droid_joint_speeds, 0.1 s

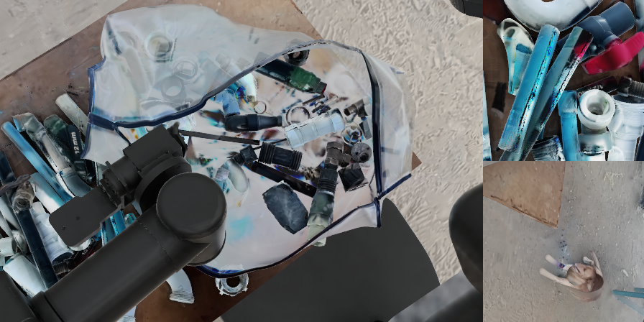R joints 23 -11 -31 -155 1 72 47, 366 -326 241, 78 24 -58, 28 -96 -2, 105. L joints -60 50 -96 -126 150 -88 77, 345 255 89, 5 20 -98, 99 9 7, 3. Camera 164 182 970, 17 -11 -98, -54 -84 0

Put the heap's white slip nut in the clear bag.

[0.00, 0.00, 0.00, 0.00, 0.00, 0.00, 0.00, 0.00, -0.30, -0.16, -0.56, -0.17, -0.30, 0.15, -0.02, 1.00]
